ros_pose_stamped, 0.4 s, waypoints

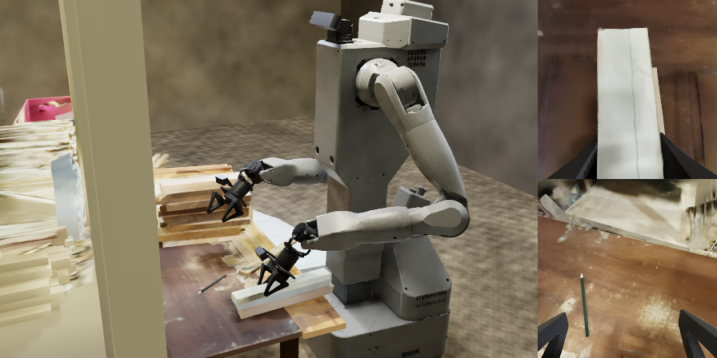R 531 -14 204, 78 31 -55, 38 -93 1, 84. L 464 290 69, 66 5 -75, 8 -100 0, 44. Camera 946 1710 979, -31 -89 -34, -94 33 0
right_pose: {position: {x: 0.5306, y: -0.0141, z: 0.2037}, orientation: {x: -0.863, y: -0.170, z: -0.468, w: 0.088}}
right_gripper: {position: 0.0836}
left_pose: {position: {x: 0.4638, y: 0.2897, z: 0.0688}, orientation: {x: -0.934, y: -0.036, z: -0.356, w: 0.013}}
left_gripper: {position: 0.0437}

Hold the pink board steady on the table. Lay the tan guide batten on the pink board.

right_pose: {position: {x: 0.5251, y: -0.0558, z: 0.2465}, orientation: {x: -0.868, y: -0.123, z: -0.477, w: 0.063}}
right_gripper: {position: 0.0849}
left_pose: {position: {x: 0.4643, y: 0.2904, z: 0.0673}, orientation: {x: -0.934, y: -0.036, z: -0.356, w: 0.013}}
left_gripper: {position: 0.0600}
